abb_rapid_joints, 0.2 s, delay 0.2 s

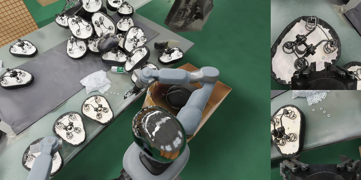R joints 24 16 -57 117 160 -34 58, 437 -214 204, 26 30 -92, -12 -93 -34, 102. L joints 147 18 -101 -106 -155 -16 -62, 513 419 137, 41 24 -88, 83 -49 25, 23. Camera -49 150 1228, 42 -36 -84, -65 -76 0
T_ROB_R: MoveAbsJ [24.5,15.8,-57.5,116.7,159.6,-34.3,58.0], vmax, fine, tool0;
T_ROB_R: g_MoveTo 102.4;
T_ROB_L: MoveAbsJ [146.9,17.8,-101.4,-105.9,-155.4,-16.4,-62.4], vmax, fine, tool0;
T_ROB_L: g_MoveTo 23.5;

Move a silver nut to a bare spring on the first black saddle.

T_ROB_R: g_MoveTo 103.0;
T_ROB_L: MoveAbsJ [142.7,6.0,-100.2,-115.1,-150.3,6.2,-66.6], vmax, fine, tool0;
T_ROB_L: g_MoveTo 24.4;
